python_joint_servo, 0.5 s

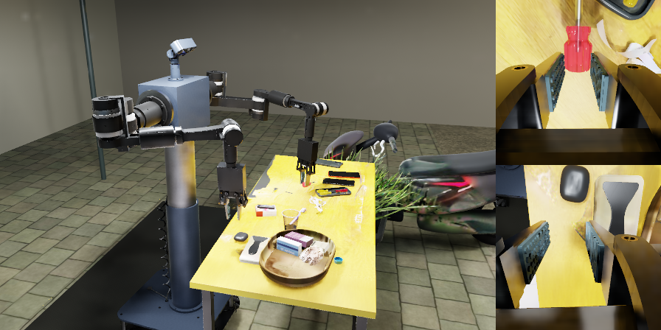R joints 1 26 -96 97 88 -63, 403 -339 141, -1 13 -99, 100 9 0, 34. L joints 4 73 -45 89 -86 93, 537 239 69, -3 -5 -100, 85 -52 0, 24. Camera 948 -1675 863, -32 88 -34, 94 34 0
right.servo_j([0.025, 0.460, -1.671, 1.697, 1.537, -1.097])
right.gripper.move(0.034)
left.servo_j([0.073, 1.280, -0.784, 1.554, -1.508, 1.628])
left.gripper.move(0.024)

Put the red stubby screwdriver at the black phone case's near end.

right.gripper.move(0.035)
left.servo_j([0.082, 1.240, -0.819, 1.557, -1.503, 1.632])
left.gripper.move(0.000)
